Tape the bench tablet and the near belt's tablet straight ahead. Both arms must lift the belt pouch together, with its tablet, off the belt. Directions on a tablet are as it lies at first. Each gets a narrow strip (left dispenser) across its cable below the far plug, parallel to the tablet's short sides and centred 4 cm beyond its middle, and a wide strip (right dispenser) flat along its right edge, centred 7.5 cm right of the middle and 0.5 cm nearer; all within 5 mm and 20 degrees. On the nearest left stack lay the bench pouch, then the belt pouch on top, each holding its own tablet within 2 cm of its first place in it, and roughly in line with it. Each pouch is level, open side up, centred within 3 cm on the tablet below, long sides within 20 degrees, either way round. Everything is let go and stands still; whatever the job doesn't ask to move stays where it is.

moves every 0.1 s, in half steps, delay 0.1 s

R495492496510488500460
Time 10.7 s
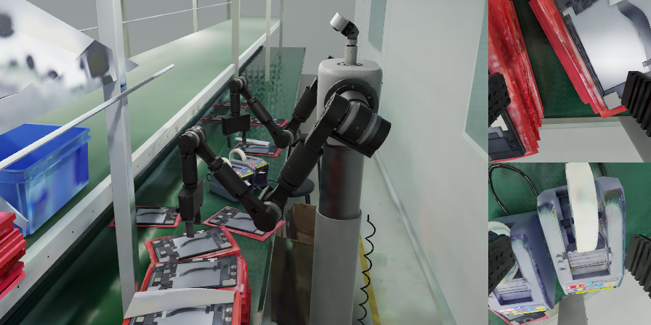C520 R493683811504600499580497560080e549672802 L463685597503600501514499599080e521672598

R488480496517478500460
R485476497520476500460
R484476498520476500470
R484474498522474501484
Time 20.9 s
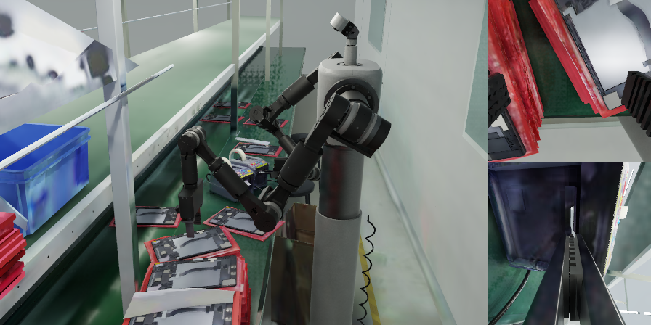C520 R528709790426521564484402514000e530650796 L463685597503600501514499599080e521672598

R509500491
R508500493
R505500494
R505500494
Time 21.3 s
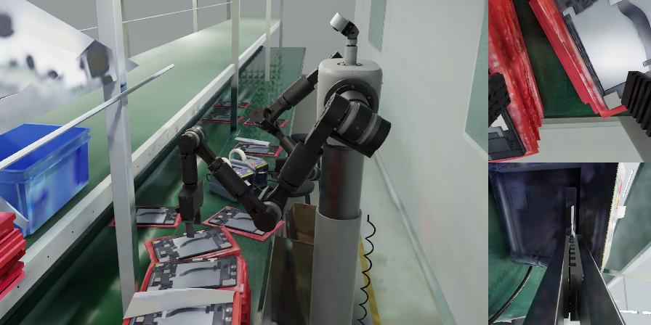C520 R529709788426521564484402513000e530651794 L463685597503600501514499599080e521672598

R505498496
R505500496
R504500495
R504500495
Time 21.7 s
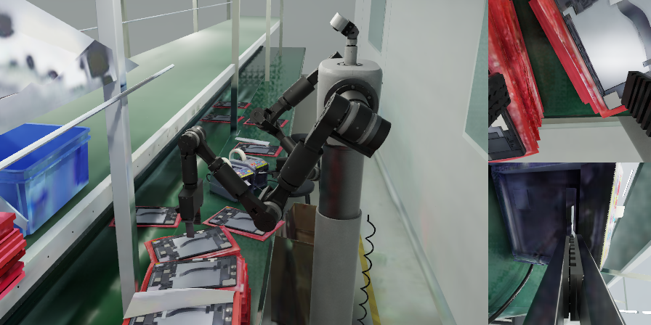C520 R530709788426521564484402513000e530652794 L463685597503600501514499599080e521672598

R504500495
Re495496489 Le500500500
R502498497
R501496496
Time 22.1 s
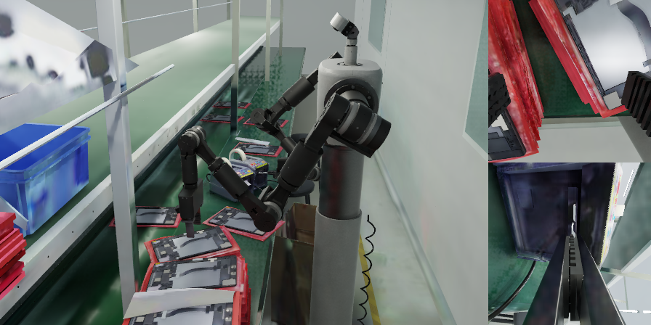C520 R531709787426522564484402514000e531652792 L463685597503600501514499599080e521672598

R502500497
Re498498493 Le500500500
R504500498
R504498495
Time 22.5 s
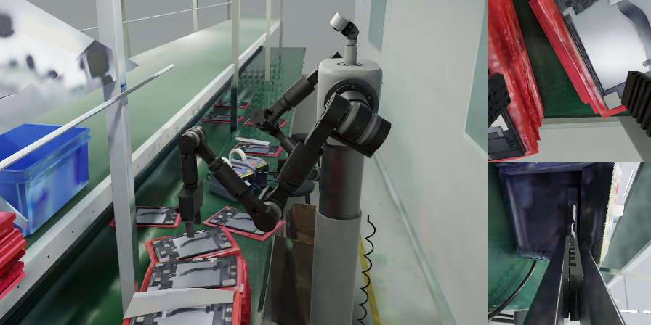C520 R532709786426522564484402514000e530652791 L463685597503600501514499599080e521672598

Re497496490 Le500500500
hold
R501498496
hold
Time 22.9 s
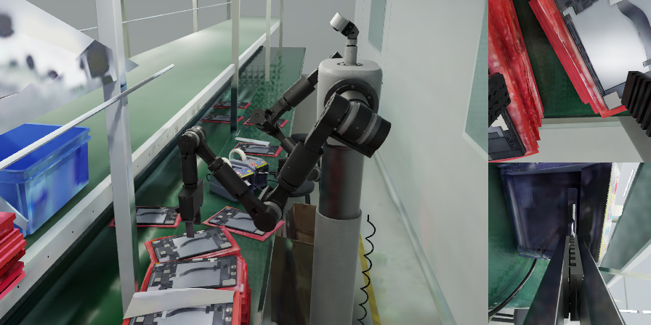C520 R532708786426521564484402514000e530651789 L463685597503600501514499599080e521672598

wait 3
Re496496492 Le500500500
Re492492484 Le500500500
Re491490481 Le500500500
R508488493
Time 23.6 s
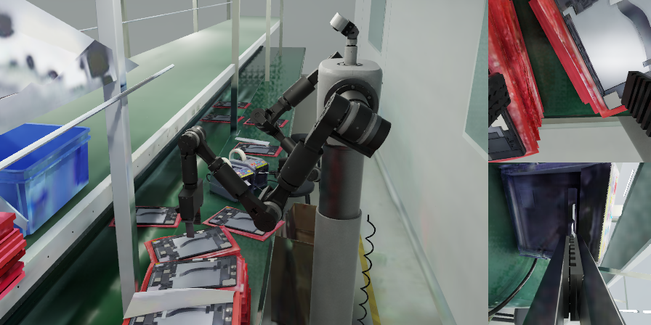C520 R532708786426521564484402514000e529651788 L463685597503600501514499599080e521672598

R509488494e494492481 Le500500500
R504498498e490488476 Le500500500
Re490486476 Le500500500
Re490484476 Le500500500
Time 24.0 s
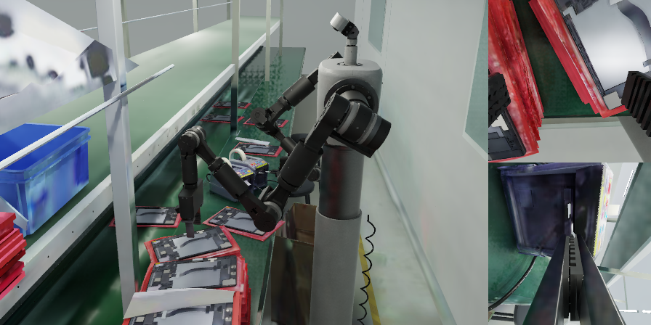C520 R533707785426522564484402514000e528649784 L463685597503600501514499599080e521672598

R506488495
R508486493
R504496498
hold
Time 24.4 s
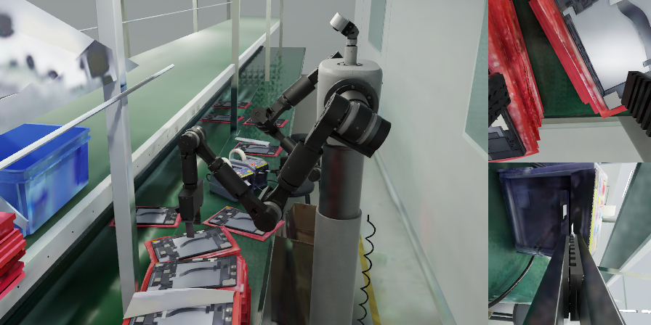C520 R534705784426521564484402514000e527648782 L463685597503600501514499599080e521672598

hold
hold
hold
hold
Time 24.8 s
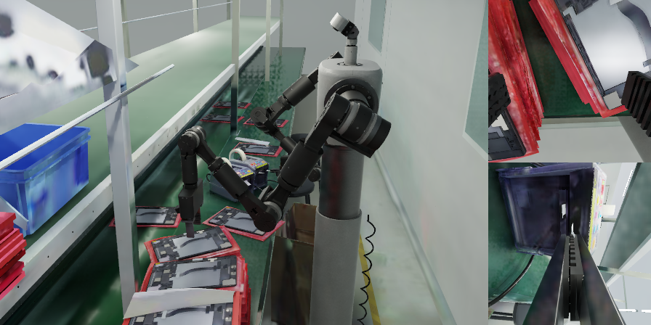C520 R534705784426521564484402514000e527648781 L463685597503600501514499599080e521672598

hold
R499506494498500496500e498498499
R495520476494502488500e496494499
R487532451491502479500e494490498
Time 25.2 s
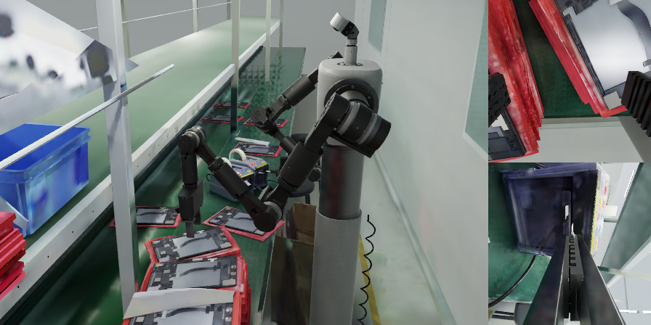C520 R534706783427524564481403515000e527647781 L463685597503600501514499599080e521672598

R478540425487500471500e492486497
R470542402482496467500e491482496
R461536380476492468500e490478493
R454526367474488468500e489478492
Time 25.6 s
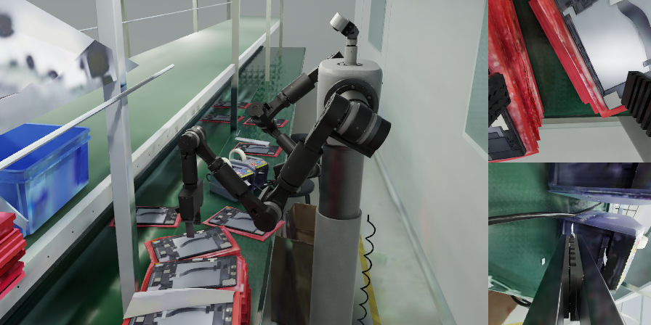C520 R529716764434548558458413524000e525645780 L463685597503600501514499599080e521672598

R447510362474484474500e488476493
R446496367475482480500e489478492
R450486382479482485500e492480494
R459482411483486490500e492484497
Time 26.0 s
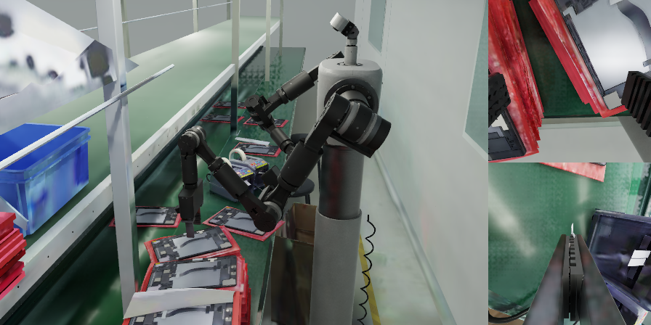C520 R519718735439569538438428531000e523640778 L463685597503600501514499599080e521672598

R476486448489492495500e496490499
R490492480e498496499
hold
hold
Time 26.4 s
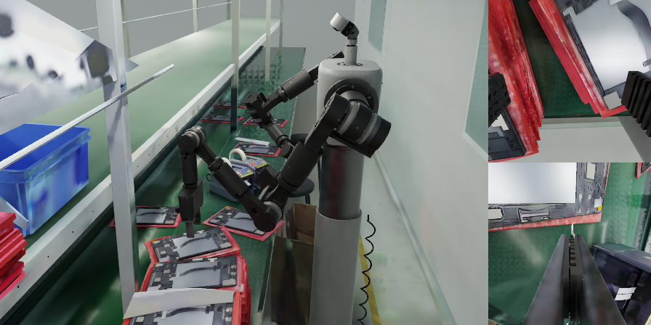C520 R514716725439574530434433533000e522638778 L463685597503600501514499599080e521672598

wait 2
R500508500
R498516499
R498518499
R497516500e516528509
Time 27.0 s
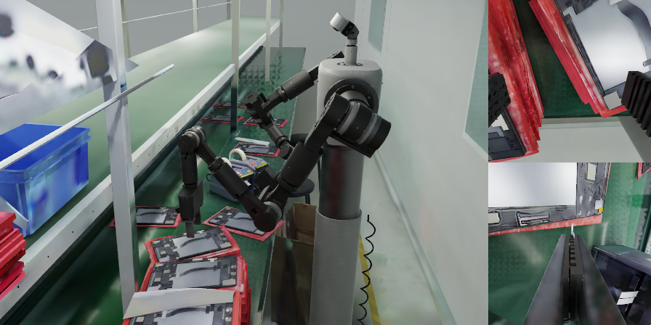C520 R513717725439574530434432533000e523639778 L463685597503600501514499599080e521672598

R497514500e516532512
R503516502
R502512501
R500510500
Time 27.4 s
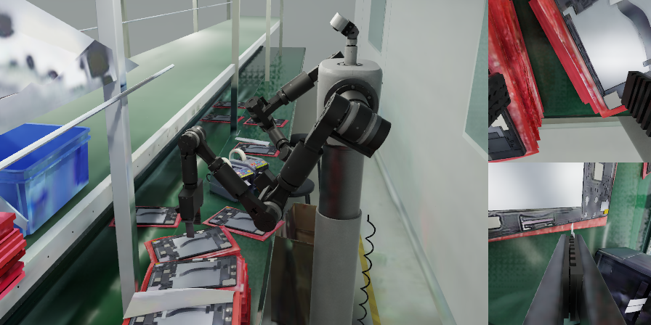C520 R513720725439574530434432533000e525643779 L463685597503600501514499599080e521672598

R500510500e514522505
R500510500e517526507
R503512500
R501508498
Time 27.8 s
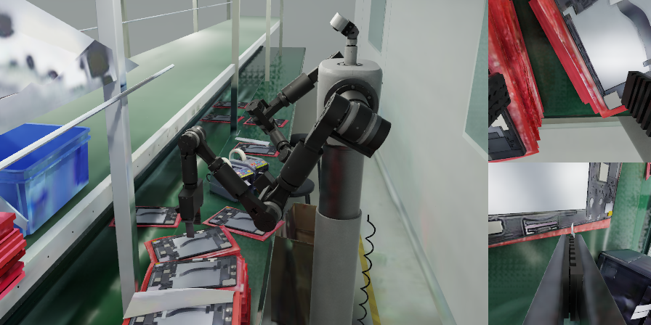C520 R513722724439574530434432533000e527646780 L463685597503600501514499599080e521672598

R500506500
R500506500
R500504500e514520505
R500504500e517524507
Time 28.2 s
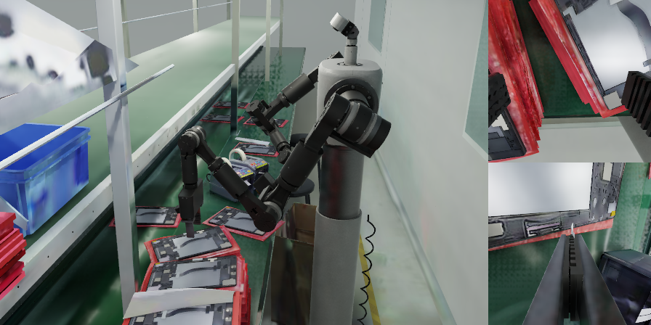C520 R512723724439573530434432533000e528647780 L463685597503600501514499599080e521672598

R504508501
R502506501
R500506500
R500506500
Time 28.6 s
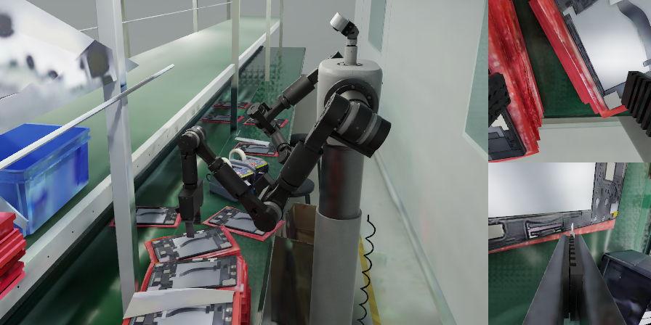C520 R512724724439574530434432533000e530650782 L463685597503600501514499599080e521672598

R500506500e512516504
R500504500e515520503
R504506501
R502506501
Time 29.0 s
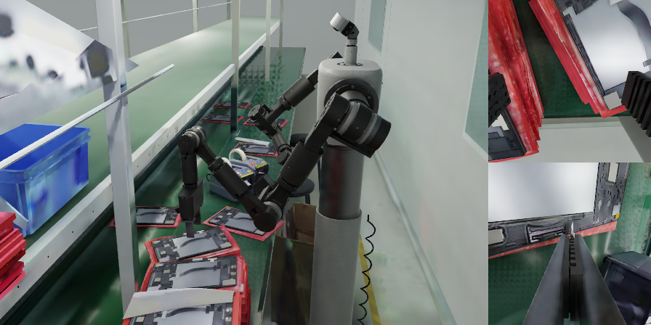C520 R512725724439574530434432533000e531652782 L463685597503600501514499599080e521672598

R500502500
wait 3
R501504498
R501506496502502501500
R501504496
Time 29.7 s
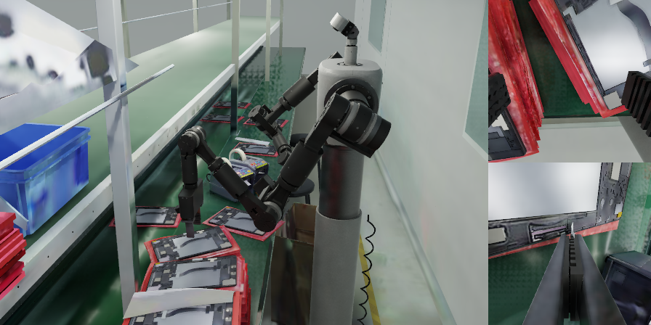C520 R512726724439573530434432533000e532653782 L463685597503600501514499599080e521672598

R502502497
R500502500500500500509
R500500500500500500509
hold
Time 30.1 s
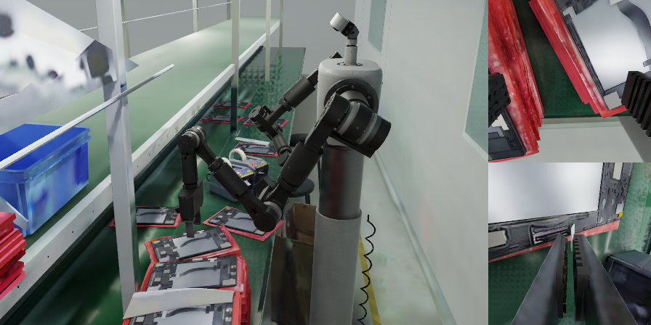C520 R512726724439573531435432533006e532654782 L463685597503600501514499599080e521672598

hold
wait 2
R511500495
R519498491
R520498490
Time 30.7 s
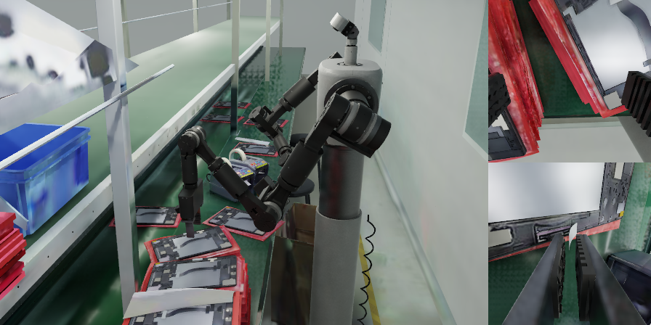C520 R513726724439573531435432533008e533654781 L463685597503600501514499599080e521672598

R512498494e516518502
R503476517e506506526
R501458540
R496468529505504506508
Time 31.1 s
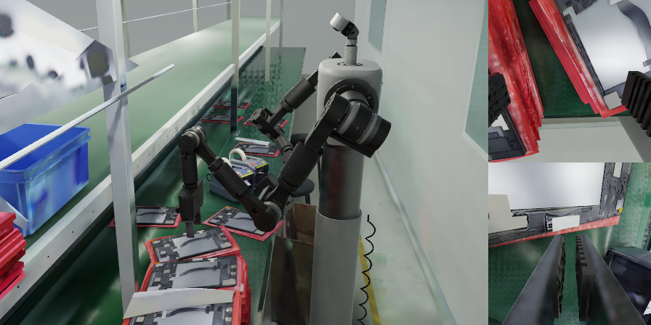C520 R516723725439573531434432533008e534656781 L463685597503600501514499599080e521672598

R497484515509506514508
R503490502509506514500
R506492502509508514500
R503496500506504509500e516516485
